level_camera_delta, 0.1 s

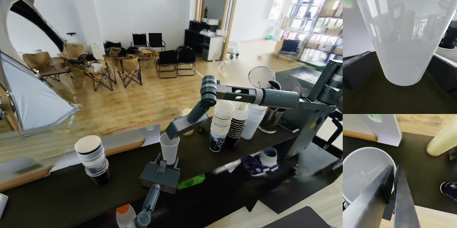R 31 489 537, -29 86 42, 82 0 57, 5. L -10 622 512, 28 8 96, 96 0 -28, 80. Base. Head -20 35. Camera 654, 0 58 82, 100 -1 0

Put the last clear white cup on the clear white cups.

R500488500500500500497 L500500500500500500499 B500500500
